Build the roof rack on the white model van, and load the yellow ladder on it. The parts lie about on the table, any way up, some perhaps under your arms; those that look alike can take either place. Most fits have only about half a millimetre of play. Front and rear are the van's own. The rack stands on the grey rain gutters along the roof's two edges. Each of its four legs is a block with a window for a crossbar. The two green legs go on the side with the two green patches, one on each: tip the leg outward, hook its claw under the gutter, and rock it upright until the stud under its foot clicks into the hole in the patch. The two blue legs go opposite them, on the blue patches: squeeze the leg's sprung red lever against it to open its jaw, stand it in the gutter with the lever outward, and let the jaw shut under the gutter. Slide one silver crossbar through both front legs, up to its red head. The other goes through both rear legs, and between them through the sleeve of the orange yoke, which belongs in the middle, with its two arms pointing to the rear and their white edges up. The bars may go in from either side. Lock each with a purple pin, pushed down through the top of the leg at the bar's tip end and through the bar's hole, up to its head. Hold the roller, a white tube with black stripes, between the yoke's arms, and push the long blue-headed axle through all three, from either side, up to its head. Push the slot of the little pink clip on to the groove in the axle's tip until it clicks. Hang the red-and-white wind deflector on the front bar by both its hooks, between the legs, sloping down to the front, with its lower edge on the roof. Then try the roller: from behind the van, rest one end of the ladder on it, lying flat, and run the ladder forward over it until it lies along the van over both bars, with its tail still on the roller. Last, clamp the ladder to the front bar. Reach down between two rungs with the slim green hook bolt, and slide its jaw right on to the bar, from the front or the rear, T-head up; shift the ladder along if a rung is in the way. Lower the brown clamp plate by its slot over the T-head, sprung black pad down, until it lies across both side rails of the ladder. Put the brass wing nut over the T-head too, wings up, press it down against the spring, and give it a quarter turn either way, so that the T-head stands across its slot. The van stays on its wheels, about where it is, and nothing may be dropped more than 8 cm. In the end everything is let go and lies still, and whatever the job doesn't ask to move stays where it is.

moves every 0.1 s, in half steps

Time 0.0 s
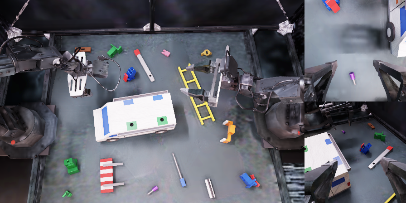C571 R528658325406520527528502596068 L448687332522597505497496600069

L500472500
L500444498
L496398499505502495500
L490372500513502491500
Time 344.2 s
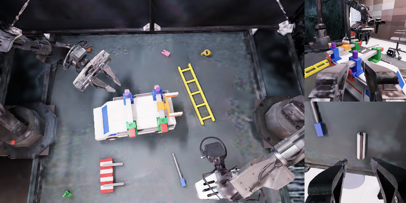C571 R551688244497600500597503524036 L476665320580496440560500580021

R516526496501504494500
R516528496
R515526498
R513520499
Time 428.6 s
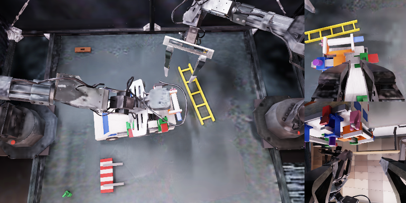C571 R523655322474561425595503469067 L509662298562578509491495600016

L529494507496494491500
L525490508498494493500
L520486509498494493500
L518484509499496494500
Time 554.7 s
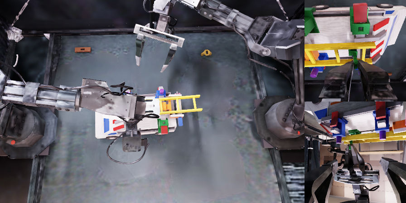C571 R501652330474561425595503470067 L488663304493595530599504509005

L490500500500488500495
L486500499
L486500497
L482500498
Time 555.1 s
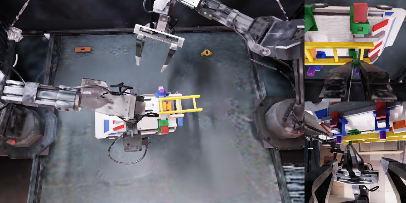C571 R501652330474561425595503470067 L487663304493595529599504513005

L480500497
L480500497
L482500498
L500500500500500500495
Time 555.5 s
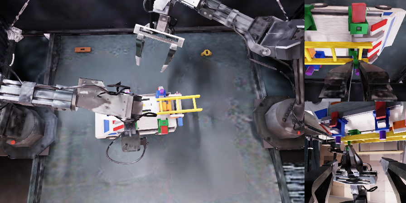C571 R501652330474561425595503470067 L486663304493595529599503513005

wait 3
L496498499
L494498501499498504495
L490498500
L485498501
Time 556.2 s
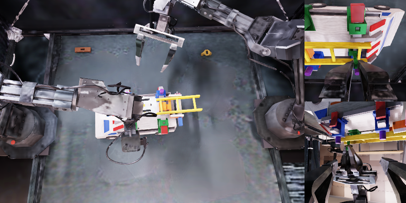C571 R501652330474561425595503470067 L486663304492595529599504513005

L488498499
L488498499
L490498500
L489498501
L489498501
L489498501
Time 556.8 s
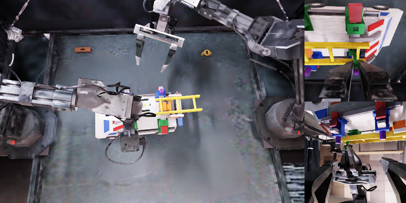C571 R501652330474561425595503470067 L485663304492595529599505513005

L494498501
L496498499
hold
hold
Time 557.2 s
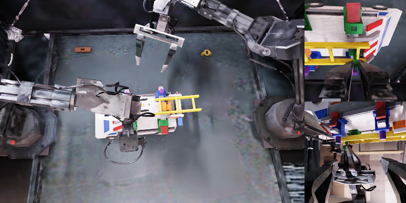C571 R501652330474561425595503470067 L484663304491595529599505514005

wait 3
L498498501502500500514
L500498502502500500510
L500500500500500500506
L504502499
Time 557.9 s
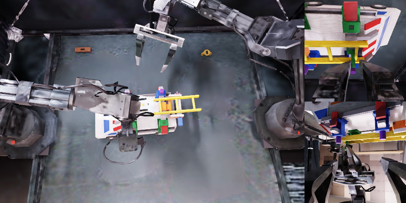C571 R501652330474561425595503470067 L483663304491595529599505514015

L504502499
L504502499
L505494497
L503486495
L507458487
L510432478
L509448482
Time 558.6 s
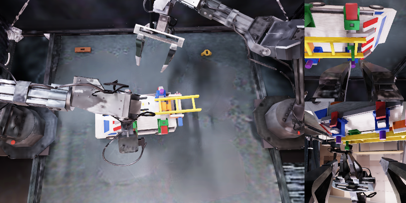C571 R501652330474561425595503470067 L484656302490595529599505515015

L507472489
L505490497
L505494497
L505496497
L505496497
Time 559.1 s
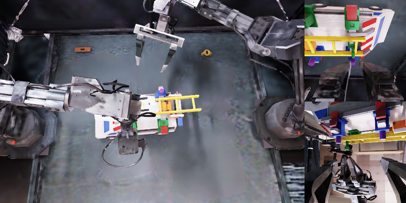C571 R501652330474561425595503470067 L484654301491595529599505515015

L504496499
L502498499
hold
hold
hold
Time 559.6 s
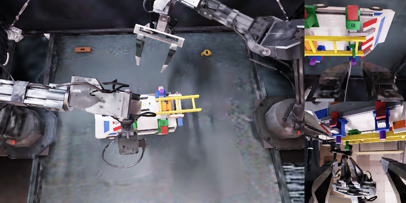C571 R501652330474561425595503470067 L485654301491595529599505514015

L499494504493496494485
L496486507486492488485
L490492516479484478500
L484506525473480475500
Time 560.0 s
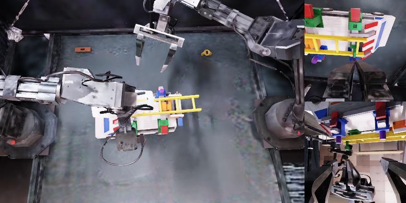C571 R501652330474561425595503470067 L484652301498598520598498518000

L481516526470476472500
L481522526468476471500
L480524522467476473500
L482524522467476473500
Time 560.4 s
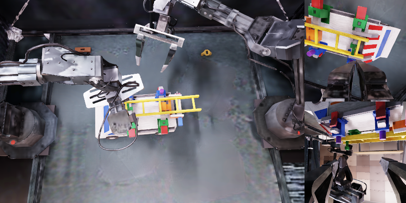C571 R501652330474561425595503470067 L482655305514599502593486533000

L483526520467476473500
L483526520467476473500
L483526520465476473500
L483526520465476473500
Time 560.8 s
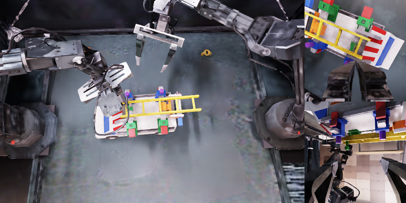C571 R501652330474561425595503470067 L479658309531594485586479547000

L483526520465474473500
L483528518465474473500
L483526518465474473500
L483526518463474474500
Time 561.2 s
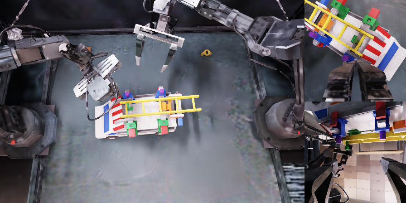C571 R501652330474561425595503470067 L477661312550583474575475562000

L483526520463472474500
L482528522463472474500
L483528520463474474500
L483528520461474474500
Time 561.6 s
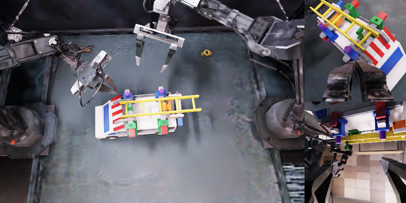C571 R501652330474561425595503470067 L475664316567566467561475575000

L483530520461474476500
L483530520458472477500
L483530518459474475500
L483532518459474475500
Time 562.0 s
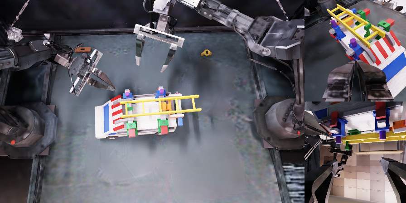C571 R501652330474561425595503470067 L473666320581547466547482586000

L498536508465480483500
L508536500476486490500
L515534491483492496500
L511532488486494499500
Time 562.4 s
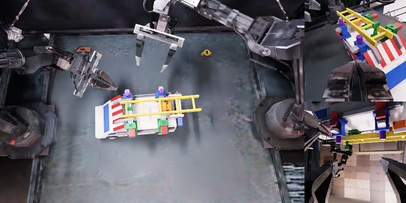C571 R501652330474561425595503470067 L475670321587537468539487591000

L509528490488496499500
L505528489489496501500
L502526490489496501500
L502526490489496501500
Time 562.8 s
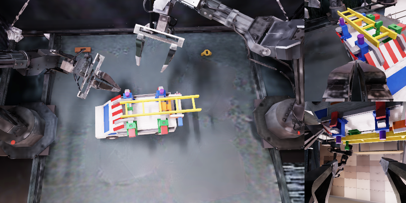C571 R501652330474561425595503470067 L477671321588535468538488592000

L502526490489496501500
L500526490489498501500
L499522487491498502500
L497518489491498504500
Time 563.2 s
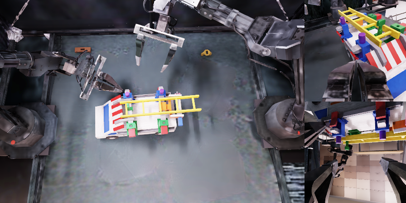C571 R501652330474561425595503470067 L478673321589533469537489592000

L494516490493498504500
L492518490493498504500
L492516492493498504500
L492516490493500504500
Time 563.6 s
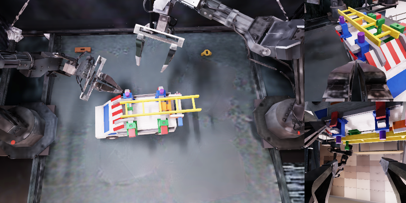C571 R501652330474561425595503470067 L478674320589534469536490593000

L495512495495500503500
L497508495
L499504498
hold
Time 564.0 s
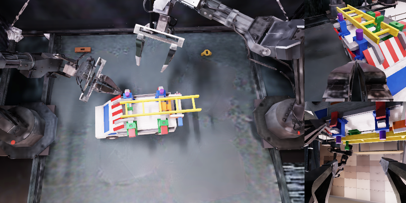C571 R501652330474561425595503470067 L477675320588534468537492593000

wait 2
L504500501
L508500500
L508500500
L512498503
L513496505
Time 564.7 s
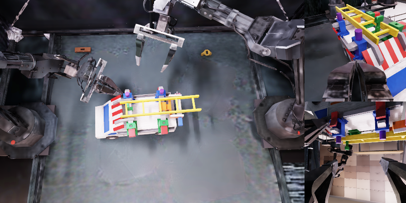C571 R501652330474561425595503470067 L478676319588534467537493593000

L513496507
L515494508
L517494508
L517494508
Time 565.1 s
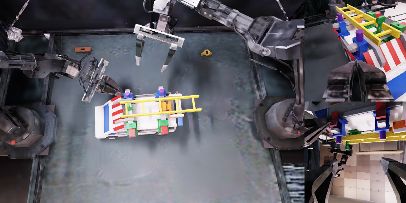C571 R501652330474561425595503470067 L479676319588534468537493593000

L512496509
L508496508
L507494506
L507494506
L507494506
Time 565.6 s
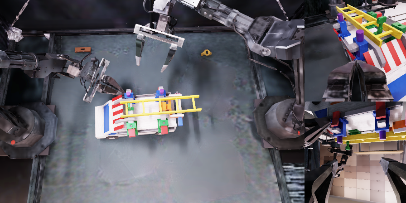C571 R501652330474561425595503470067 L480676319588534468537493593000

L505496505
L503498503
L501498502
hold
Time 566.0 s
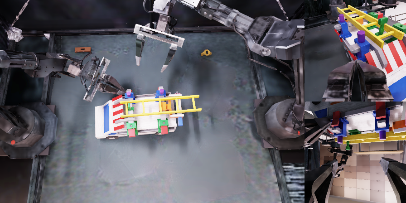C571 R501652330474561425595503470067 L481675320588534468537492593000

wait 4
R494480507500506498500 L477490509500500500538
R490460514500512498500 L453480517500498502538
R482472524503522497500 L435482538501494513527
R477490534505530497500 L429492546503492523508
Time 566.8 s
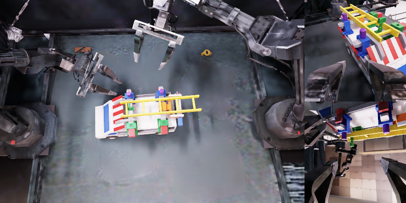C571 R499648332470562428592501462067 L474673324587538469535495593037

R479500534505528497500 L443500538505494522500
R480510540505534495500 L453504548508492525500
R476518546504538493500 L455510559508490533500
R473522551504544493500 L452514571509486539500
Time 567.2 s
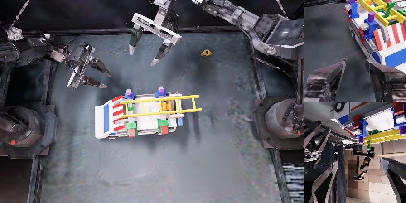C571 R495650337459565436584500446067 L466675330581551473532500595037

R473526553504544493500 L448514576511486540500
R473524551506544493500 L448512576511488540500
R473526553506544493500 L448512576511488540500
R473524553506544493500 L448514576511488540500
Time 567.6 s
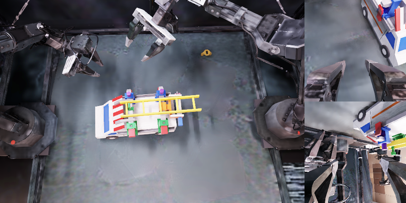C571 R489655346446569452565498424067 L457678343566573482523504597037

R471524551506544491500 L448516576509486539500
R472524549506544491500 L446518577508486541500
R473524545506542493500 L446518577508488541500
R470524540506542493500 L446518577508488541500
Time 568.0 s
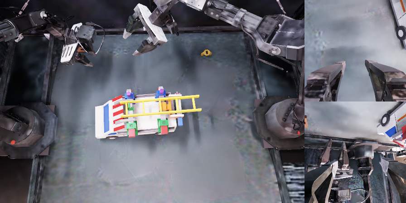C571 R484659356438573471541498409067 L448681356546588489514505599037

R469524542506542493500 L444516577508488541500
R469526544506542491500 L444514577508488541500
R469530542506540491500 L444514577508488541500
R469534544506538491500 L447514571506488541500
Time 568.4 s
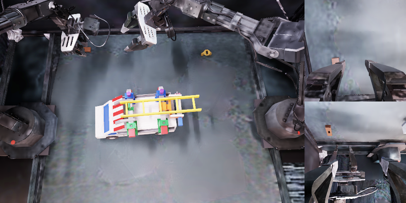C571 R479662363437577489515499401067 L439684368523597495504504600037

R470532540508534494500 L453510567507490537500
R476526531507526496500 L464508553505492528500
R480522524505520495500 L476514537505496520500
R483516520503516497500 L483520527505498514500
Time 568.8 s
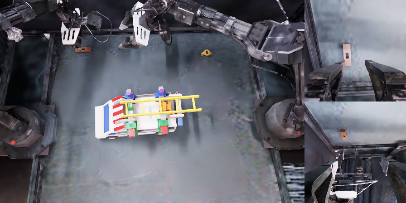C571 R475665368439579502498501400067 L433687375507600497499503600037

R486516517503512497500 L488520522504498509500
R486516515503510497500 L491516520504498507500
R489512512504508499500 L493512519505500505500
R489510510502506499500 L494508515
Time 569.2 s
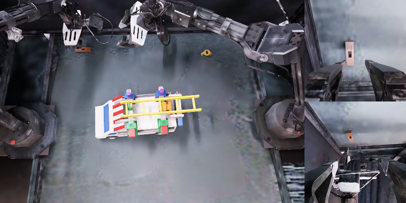C571 R474666371440580507492502400067 L431691377503600498498502600037

R490510508502506499500 L496506516503500503500
R492512506502506499500 L495506513
R492514506 L494504515505498503500
R490510506502504499500 L494506515505498503500
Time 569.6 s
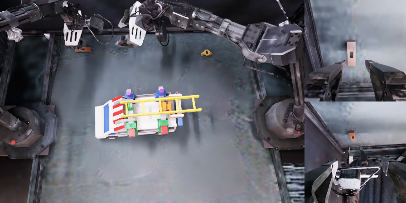C571 R473667372440580509489503401067 L431693378501600498497502600037

R490510506 L495502513
R493508502 L498500510
R496512501 L500496510
R496508501 L500496508
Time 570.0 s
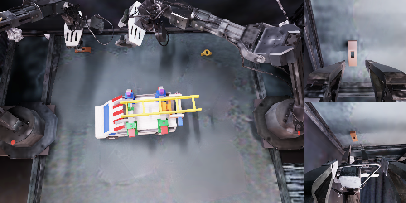C571 R473667372441580510488503401067 L430694379500600498497502600037

R496506501 L498496508
R496506501 L500494508
R498506500 L501494506
L499496504
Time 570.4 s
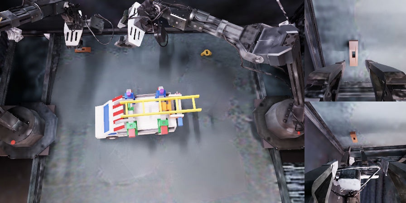C571 R473668372441580510488504401067 L430693379500600499497501600037

L499496504
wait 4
L500514502
L499528504500502502500
L498538500
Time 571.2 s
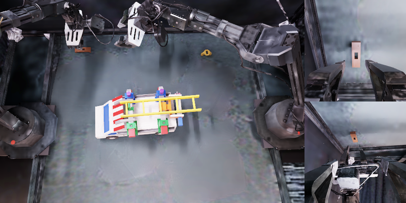C571 R473668372441580510488504401067 L431695381500600501497499600037

L495538497
L496536493
L495534488
L495532488
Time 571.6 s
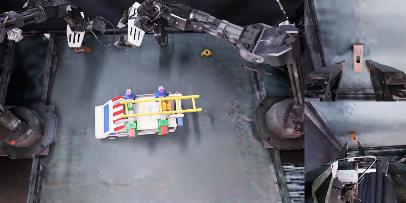C571 R472668372441580510488504401067 L431698382500600502497498600037

L493530488
L493528488
L493528488
L493528488
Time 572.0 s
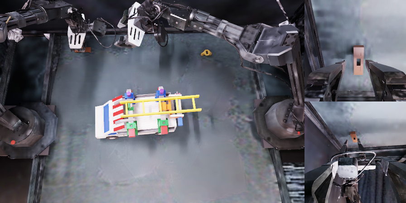C571 R472668372441580510488504401067 L431701382500600502497498600037

L493526488
L493522488
L493518488
L493516488
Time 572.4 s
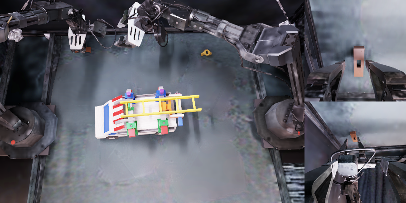C571 R472668372441580510488504401067 L431702382500600502497498600037

L493516488
L491516487
L494510490
L495506495
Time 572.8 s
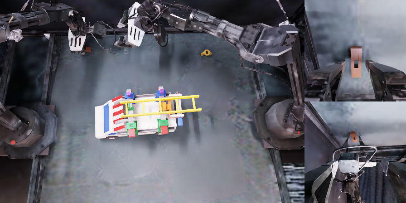C571 R472668372441580510488504401067 L431703381499600500498500600037

L497504495
hold
hold
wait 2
L500500500500500500462
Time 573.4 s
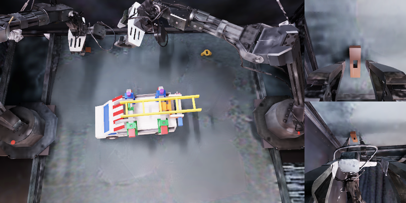C571 R472668372441580510488504401067 L430704380499600500498500600030

L500500500500500500462
L502500500500500500477
L500500500500500500481
L500500500500500500481
L500500500500500500481
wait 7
R498470500502498500500 L500472500
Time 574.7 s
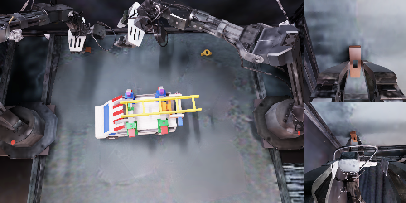C571 R473668372441580510488504401067 L430704380499600499498501600019

R492442498504494501500 L499444498500502500490
R484422496513482507500 L493406478502508499490
R479420493520470509500 L491376463507514498490
R479436493522468510500 L488388450505516497490
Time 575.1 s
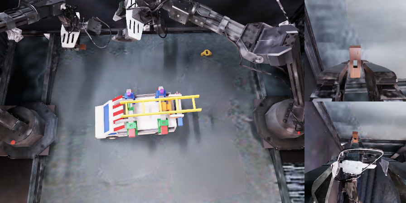C571 R470657371438578509500512401067 L428690375499600499503501600019

R482452491519472507500 L490412440503518497490
R485464492515476506500 L493430438502518499490
R489476495511484505500 L499450454502514499490
R490476498511484505500 L501450455502516499490
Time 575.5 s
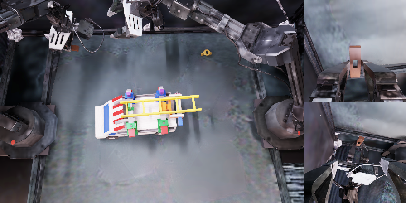C571 R469652370435576507512520403067 L426680367499600499511501599019

R490474498515480506500 L500446449502518499490
R487470493517478506500 L500438440502520499490
R491476496511484505500 L501454453500516500490
R491476496511484505500 L504454451500518500490
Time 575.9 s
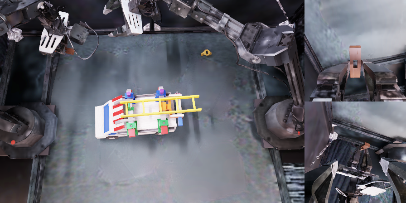C571 R467648368432573505523528407067 L425670358499600500522500597019

R489474495515480506500 L503450445500520500490
R489472495519478507500 L505442437500522498490
R493478496513484505500 L505458454500518500490
R493478496513484505500 L508460452500518500490
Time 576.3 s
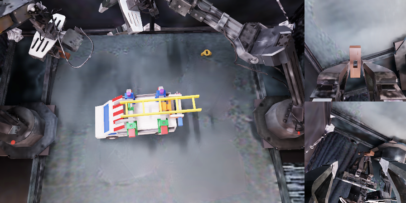C571 R465644367430571504533537413067 L426662349500600500533500594019

R491474496515482506500 L510454445500522500490
R489470495519478507500 L512446435500526500490
R493476496513484507500 L510458453500520500490
R493478496513484507500 L517458455502522499490
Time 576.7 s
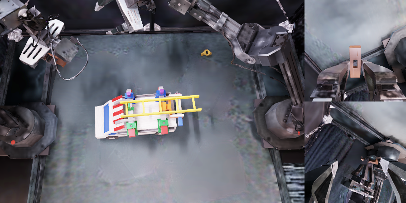C571 R464641366428569502541545421067 L426655339499600499545501589019

R491474496517482508500 L523450450502524499490
R491470496520478509500 L529444441502530499490
R492478498515484506500 L521458458500522498490
R492478498515484508500 L527462459500522498490
